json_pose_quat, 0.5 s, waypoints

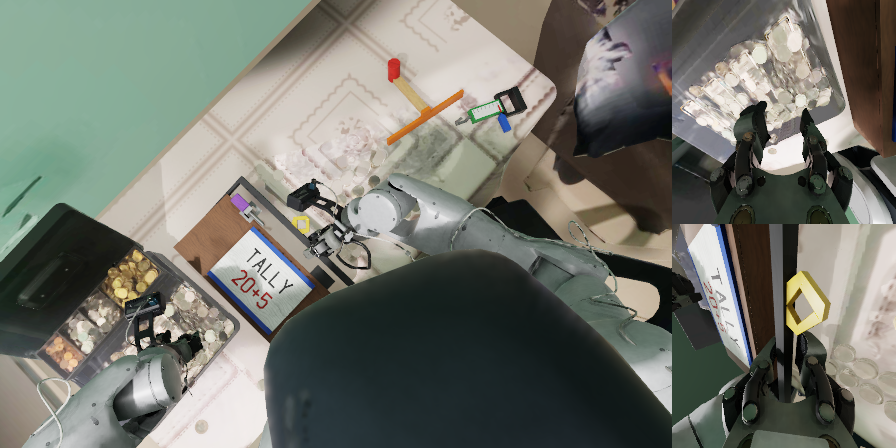R 301 38 59, -7 67 -74, 37 -67 -64, 25. L 207 336 87, 21 0 -98, 0 -100 0, 42. Camera 190 20 1054, 15 -5 -99, -32 -95 0
{"right": {"position": [0.301, 0.038, 0.059], "rotation": [0.360, -0.914, -0.186, -0.037], "gripper": 0.025}, "left": {"position": [0.207, 0.336, 0.087], "rotation": [0.000, -0.995, -0.002, -0.104], "gripper": 0.042}}

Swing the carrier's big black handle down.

{"right": {"position": [0.301, 0.037, 0.040], "rotation": [0.357, -0.915, -0.182, -0.039], "gripper": 0.024}, "left": {"position": [0.207, 0.337, 0.086], "rotation": [-0.002, -0.995, -0.001, -0.103]}}
